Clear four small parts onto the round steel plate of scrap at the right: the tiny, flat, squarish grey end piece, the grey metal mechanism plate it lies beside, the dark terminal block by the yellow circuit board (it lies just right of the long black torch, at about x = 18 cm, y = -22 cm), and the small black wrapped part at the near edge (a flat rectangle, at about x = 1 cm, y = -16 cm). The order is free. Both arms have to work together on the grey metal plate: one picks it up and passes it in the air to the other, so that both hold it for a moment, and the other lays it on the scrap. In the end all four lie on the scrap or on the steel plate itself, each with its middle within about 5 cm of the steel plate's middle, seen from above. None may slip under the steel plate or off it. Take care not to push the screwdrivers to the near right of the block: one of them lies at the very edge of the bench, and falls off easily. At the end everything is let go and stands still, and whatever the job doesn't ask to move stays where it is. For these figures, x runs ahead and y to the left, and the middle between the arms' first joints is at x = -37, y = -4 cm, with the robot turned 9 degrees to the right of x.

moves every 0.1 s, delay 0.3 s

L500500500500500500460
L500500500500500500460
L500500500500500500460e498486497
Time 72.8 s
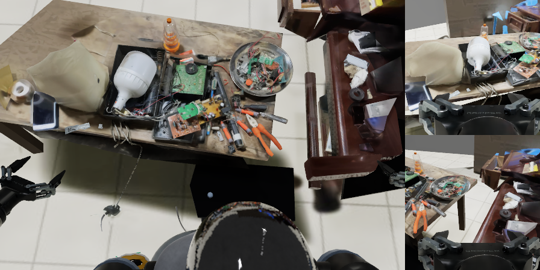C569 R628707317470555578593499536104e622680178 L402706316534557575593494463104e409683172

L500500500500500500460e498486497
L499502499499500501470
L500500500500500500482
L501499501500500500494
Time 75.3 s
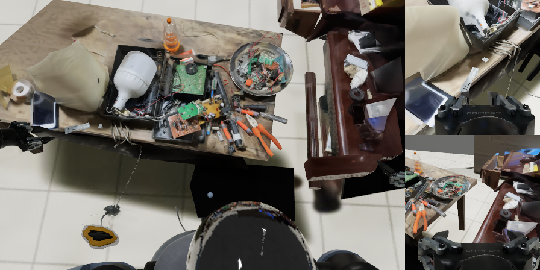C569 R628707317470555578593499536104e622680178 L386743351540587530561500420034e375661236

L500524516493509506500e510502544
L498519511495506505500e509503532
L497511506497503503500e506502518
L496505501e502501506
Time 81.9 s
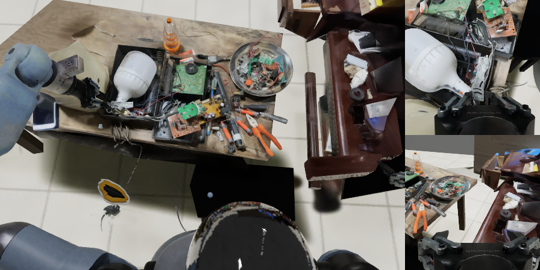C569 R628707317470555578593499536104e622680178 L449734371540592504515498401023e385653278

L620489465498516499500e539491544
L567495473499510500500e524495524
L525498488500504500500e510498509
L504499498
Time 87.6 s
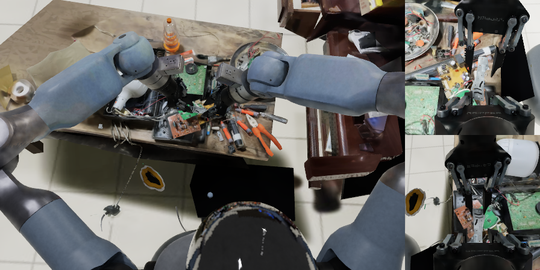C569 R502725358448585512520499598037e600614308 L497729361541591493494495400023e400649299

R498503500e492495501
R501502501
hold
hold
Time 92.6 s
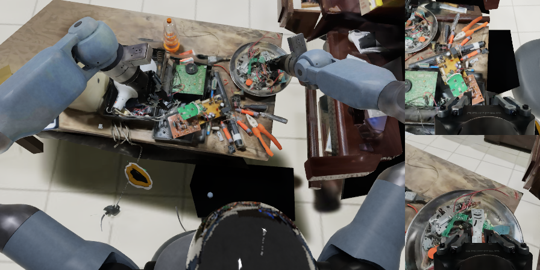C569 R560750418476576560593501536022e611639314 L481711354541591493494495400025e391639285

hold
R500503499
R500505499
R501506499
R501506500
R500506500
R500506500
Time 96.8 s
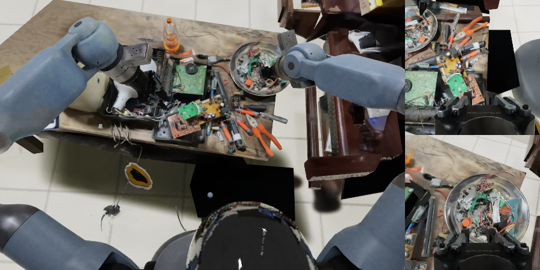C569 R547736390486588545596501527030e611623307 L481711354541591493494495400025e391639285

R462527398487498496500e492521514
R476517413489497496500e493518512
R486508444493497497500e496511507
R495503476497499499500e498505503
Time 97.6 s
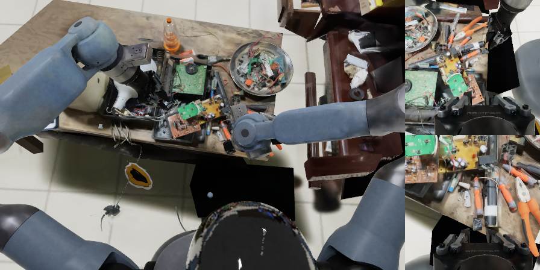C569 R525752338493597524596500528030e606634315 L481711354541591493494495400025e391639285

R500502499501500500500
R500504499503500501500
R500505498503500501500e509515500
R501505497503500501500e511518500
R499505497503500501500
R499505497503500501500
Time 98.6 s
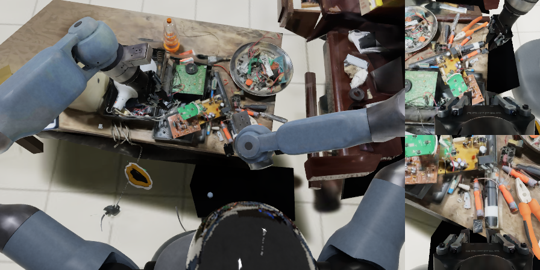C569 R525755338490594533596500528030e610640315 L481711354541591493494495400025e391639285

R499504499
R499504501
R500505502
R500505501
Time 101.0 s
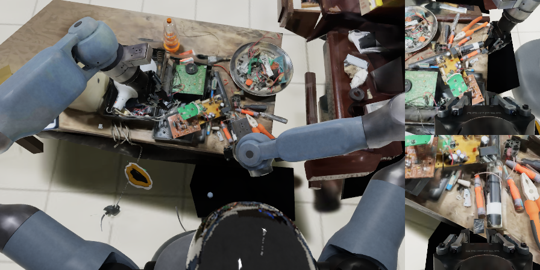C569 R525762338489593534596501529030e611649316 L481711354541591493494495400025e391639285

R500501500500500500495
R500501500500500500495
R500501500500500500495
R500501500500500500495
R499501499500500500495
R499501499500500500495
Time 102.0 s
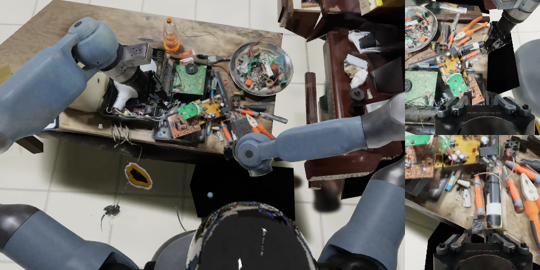C569 R525762338489593535596501529020e611649316 L481711354541591493494495400025e391639285

R500500499500499500508
hold
hold
hold
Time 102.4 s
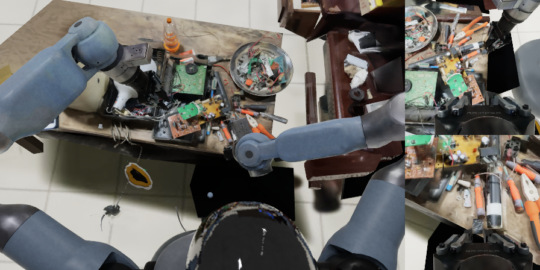C569 R525762338489593535596501529020e611649316 L481711354541591493494495400025e391639285

R501477498
R501454497
R504452514504502501500
R511465525506504502500
R516472528507506501500
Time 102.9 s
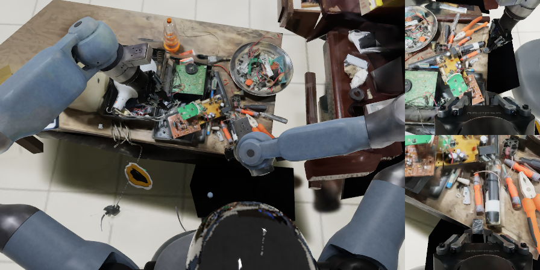C569 R526754337489594533596501529020e614646313 L481711354541591493494495400025e391639285

R515471528507506501500
R515471528506505501500e518499484
R516471529506505501500e518501484
R509482518504503501500
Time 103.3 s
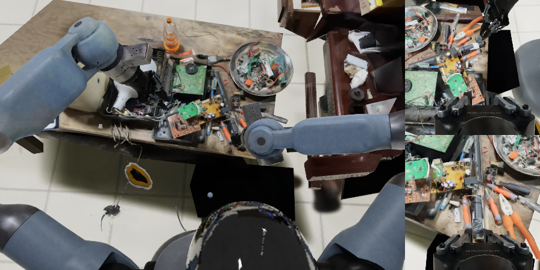C569 R531742346490590541597500522020e620640308 L481711354541591493494495400025e391639285

R503492507
R500497502
R500497502
R500497502
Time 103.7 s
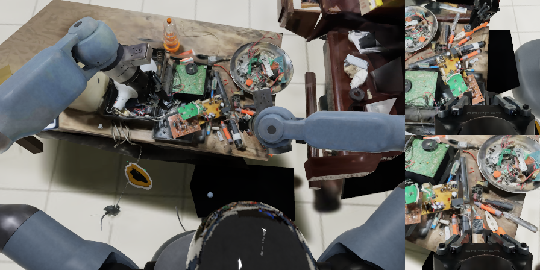C569 R535735353491588546598500518020e624640304 L481711354541591493494495400025e391639285

R500498502
hold
hold
hold
R500501506501500501500e500501500
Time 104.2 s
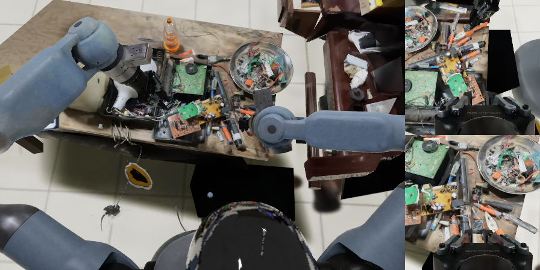C569 R535735354491588546598500518020e624640304 L481711354541591493494495400025e391639285

R499504521502500502500e499502502
R501509539502499503500e496504505
R506514554502498502500e494505508
R514517565502499502500e492506510
R522520569502498501500e491507510
R533522568502498499500e491508510
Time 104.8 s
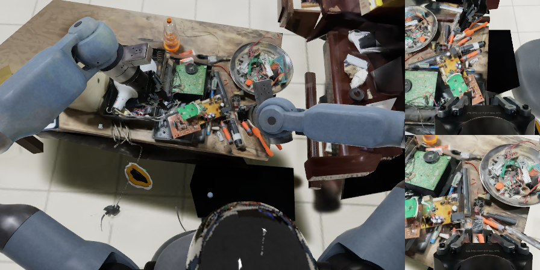C569 R534737368486586549598503522020e623641305 L481711354541591493494495400025e391639285

R539523561501499498500e491508510
R541521552500499497500e491508509
R540518541499499497500e492507508
R534514529499500498500e494505506
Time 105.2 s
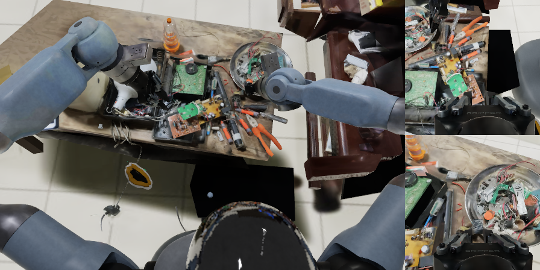C569 R543745394483584551596504527020e619643309 L481711354541591493494495400025e391639285

R523509517499500498500e496504504
R510505506e498503502
R501503501
R499502499
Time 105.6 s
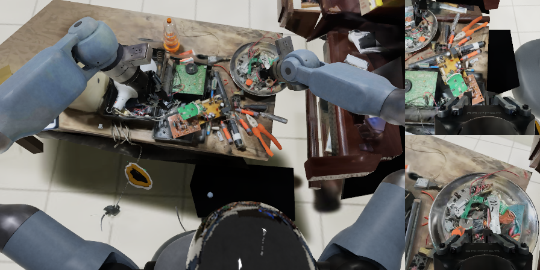C569 R555750407485585550596501529020e617645311 L481711354541591493494495400025e391639285

R499502499
R499502499
R500502499
hold
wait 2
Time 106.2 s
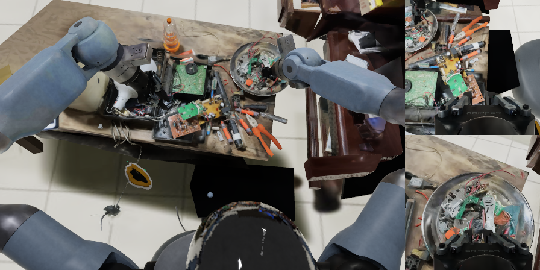C569 R556750407485586549596500529020e617646312 L481711354541591493494495400025e391639285

R500502500
R500504500
R500505500
R500505500e493493504
R500505500e492491504
R502503501
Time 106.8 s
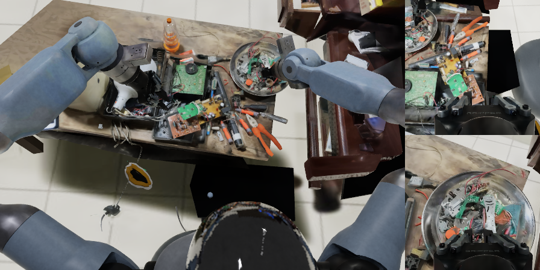C569 R556752407485586549596500529020e616646312 L481711354541591493494495400025e391639285

R502504501
R500505501
R500506500
R501505500e493494504
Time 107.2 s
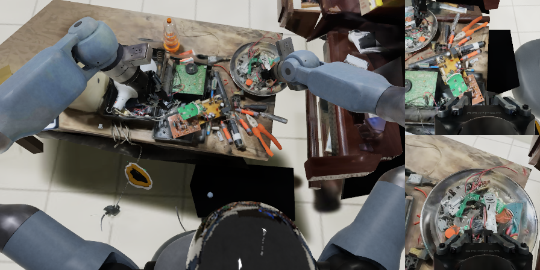C569 R556753407485586549596500529020e614644313 L481711354541591493494495400025e391639285

R501504500e492493504
R501502501
R501502501
R500502501
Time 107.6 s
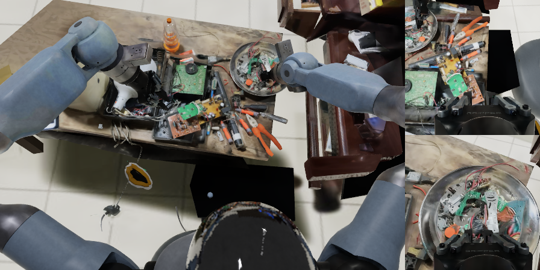C569 R555756407485586549596500529020e613644314 L481711354541591493494495400025e391639285

hold
hold
hold
hold
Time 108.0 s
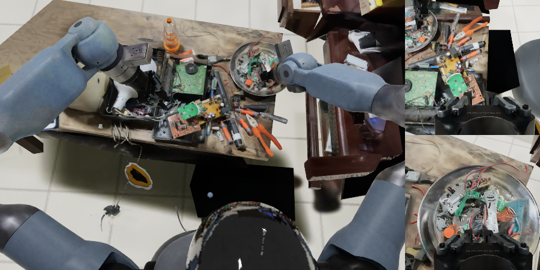C569 R556756407485586549596500529020e612644314 L481711354541591493494495400025e391639285

R501500500500500500514
R500500500500500500509
R500500500500500500505
hold
hold
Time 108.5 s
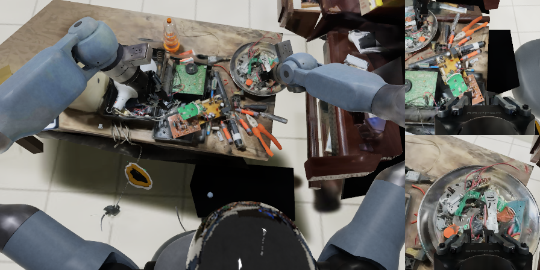C569 R556756407485586549596500529029e612644314 L481711354541591493494495400025e391639285

hold
R493479490500500500511
R485458481500500500511
R485466488501499501507
R492489495
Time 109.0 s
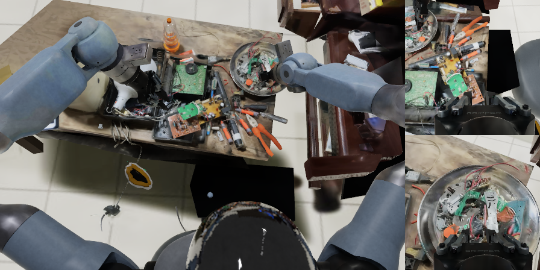C569 R556755406486586549596500528032e612642314 L481711354541591493494495400025e391639285

R501501498
R500500499
hold
R498500500500501500500e499501501
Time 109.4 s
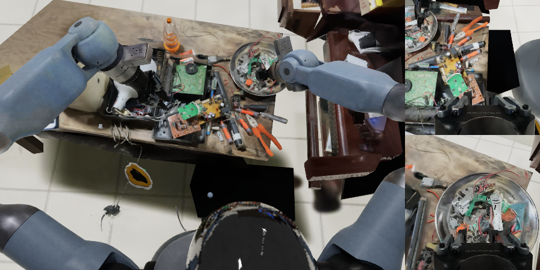C569 R552746403485585550596501529039e614638311 L481711354541591493494495400025e391639285

R491501500500503500500e497505504
R481502498499506501500e495511507
R474503493498508501500e494516509
R470504489497509501500e493520510
R468506482496510501500e492523511
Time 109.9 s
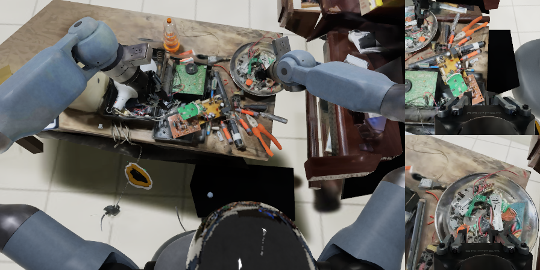C569 R549746403488586550597501523039e613640312 L481711354541591493494495400025e391639285

R469506476494510501500e491524510
R471506471492509501500e491524509
R476505470492509500500e492523508
R480504470492507500500e493521506
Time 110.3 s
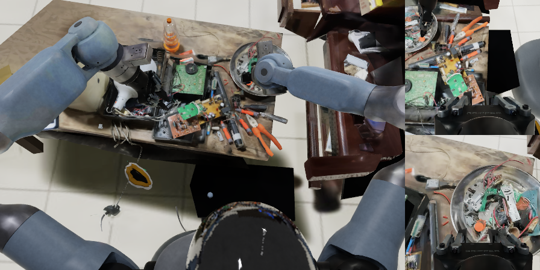C569 R539748396495589546600501507039e610648316 L481711354541591493494495400025e391639285

R484502474493505500500e494516504
R490501485496503500500e496510503
R494500494e498504501
R498500498
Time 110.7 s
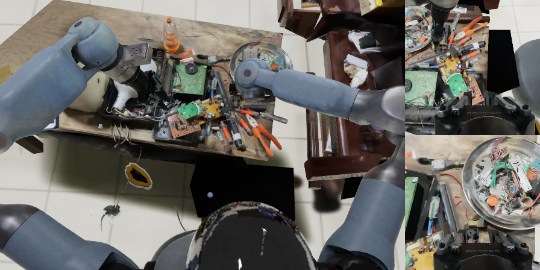C569 R532750385501593536600500496039e607656319 L481711354541591493494495400025e391639285

hold
hold
hold
R500502500499499500500
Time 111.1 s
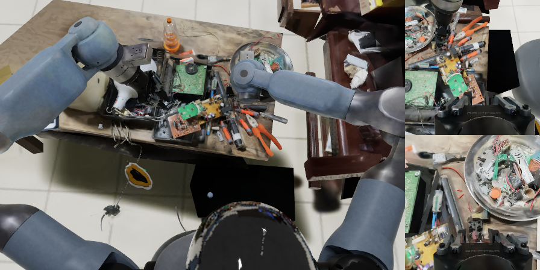C569 R530750383501594535600500495039e607658319 L481711354541591493494495400025e391639285

R500504501499498500500
R500505502500497500500
R500505502e503512498
R501506501500498500500e504514498
R500506501500497501500
R500505502
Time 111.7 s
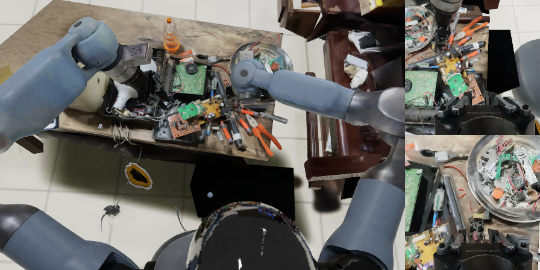C569 R530751384501594534600500499039e607659319 L481711354541591493494495400025e391639285

R501504502500498500500
R501505502500497500500
R501505502500497500500
R502505501
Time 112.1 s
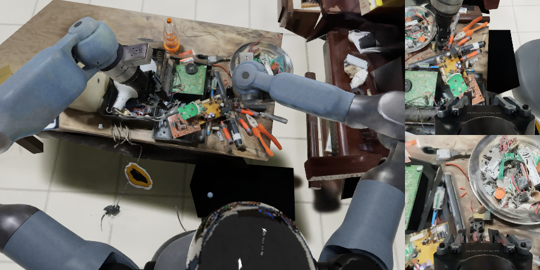C569 R530753384498594534600501502039e608662319 L481711354541591493494495400025e391639285

R502505501
R501506501
R501506500
R500505500
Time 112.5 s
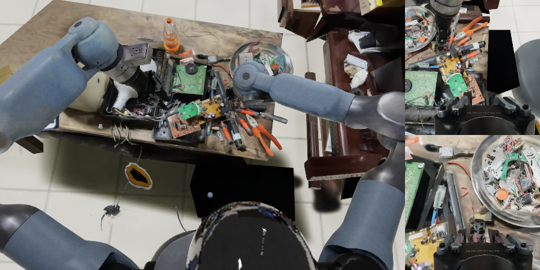C569 R530755385497594534600501505039e608663319 L481711354541591493494495400025e391639285

R500505501
R501506501
R501506500
R501506500
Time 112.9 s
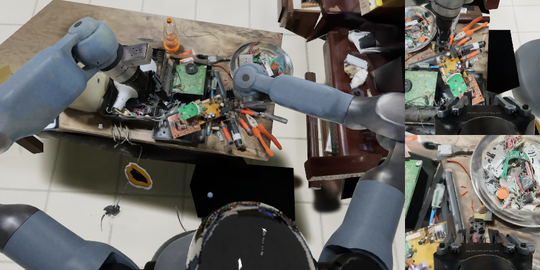C569 R530757385497594534600501505039e608664319 L481711354541591493494495400025e391639285

R500505501
R501506501e497496502
R501504500e497495502
hold
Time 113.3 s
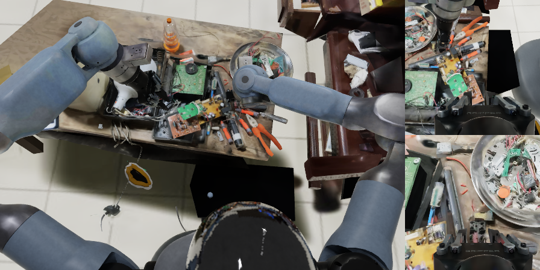C569 R530759385497594534600501505039e607664319 L481711354541591493494495400025e391639285

hold
hold
hold
R500500501500499500495
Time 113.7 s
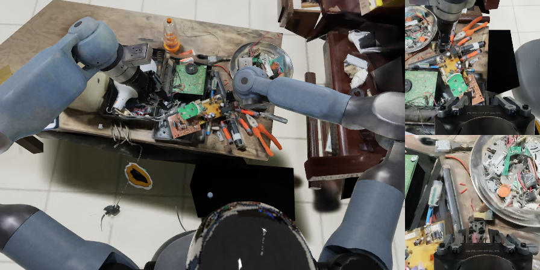C569 R530760384498594534600501505039e607663319 L481711354541591493494495400025e391639285

R500500501500499500495
R501500501500500499490
R500500501500500499490
R499500500500500500490
R501500500500500500490
R501500500500500500495
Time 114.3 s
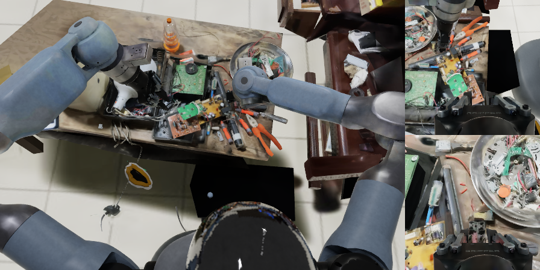C569 R530760385498594534600500506030e607663319 L481711354541591493494495400025e391639285

R499500500500500500495
R500482499500500500495
R501465499500500500505
R507452510
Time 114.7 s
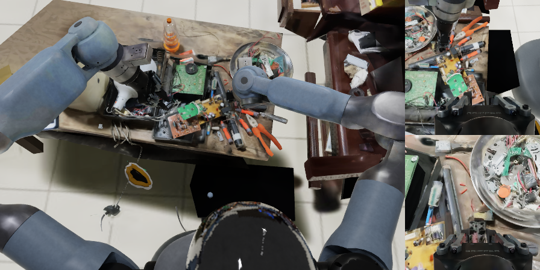C569 R530760385498594534600500505030e607662319 L481711354541591493494495400025e391639285

R513451517
R510470514
R503490507
hold
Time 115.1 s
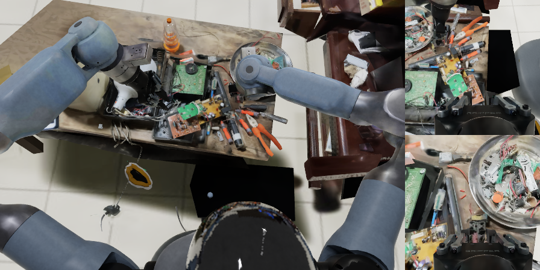C569 R533744387498594533600500506030e609657318 L481711354541591493494495400025e391639285

hold
hold
hold
hold
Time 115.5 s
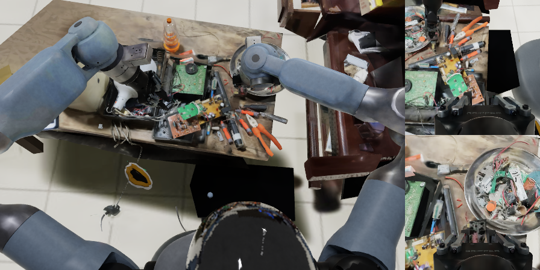C569 R534741388498594534600500505030e610654317 L481711354541591493494495400025e391639285

R501501502e500499500
R501504509501499501500e498497501
R502508519503498502500e496494502
R507510529505498501500e493490503
R511510534505498501500e491488504
R515509538506497501500e490487504
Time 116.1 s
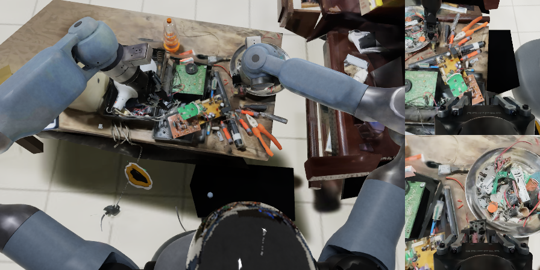C569 R533743392495593536600502507030e609653318 L481711354541591493494495400025e391639285

R521506541507496500500e490485503
R525503540506495499500e490485503
R526499537506494499500e490486503
R526496533505495499500e491486502
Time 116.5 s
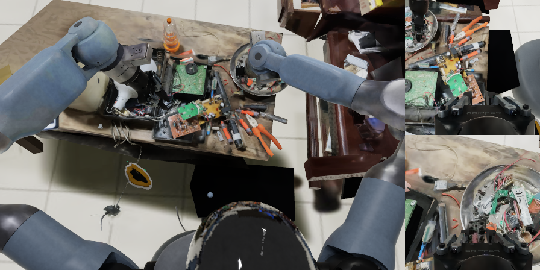C569 R538748406491590542599504514030e605648319 L481711354541591493494495400025e391639285

R524494527504496498500e492488502
R519492521503496498500e494491501
R512494513502497499500e496494500
R506497506e499497500
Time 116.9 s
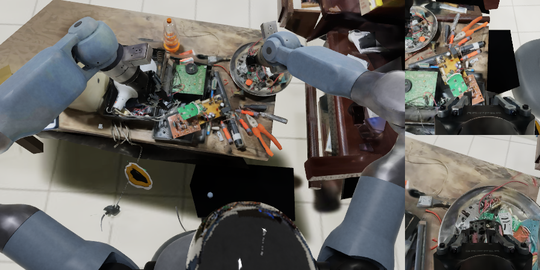C569 R546748418487587547597502522030e601644320 L481711354541591493494495400025e391639285

R501498502
R500498501
R500498501
R499498501
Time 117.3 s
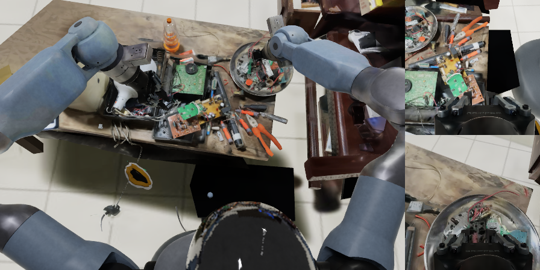C569 R549747421487587548597501525030e600642320 L481711354541591493494495400025e391639285

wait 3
R500502500
R500504500
R500506500
R500507500e491495503
R501506500e489493503
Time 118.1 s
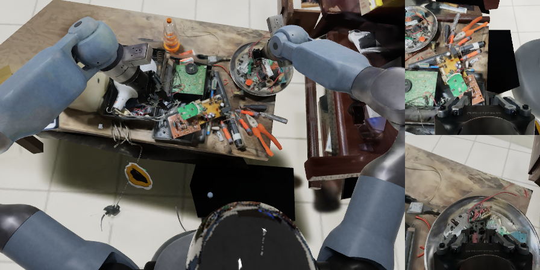C569 R549747421487586549597501525030e599641320 L481711354541591493494495400025e391639285

R503504501
R503504501
R500505500
R500507499
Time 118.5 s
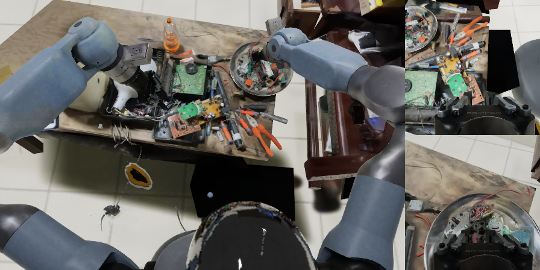C569 R549749421487587548597501525030e597641321 L481711354541591493494495400025e391639285

R501507500e491497503
R501507500e490495503
R502503501
R502502501
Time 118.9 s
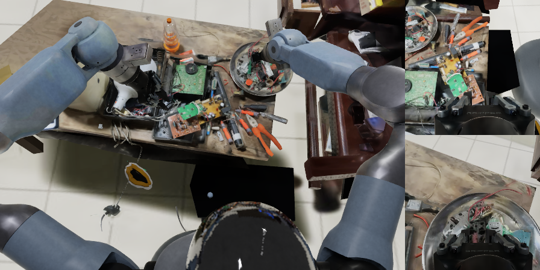C569 R549752421486587548597501525030e596641322 L481711354541591493494495400025e391639285

R501502501
R500502500
R500502500
R501502500
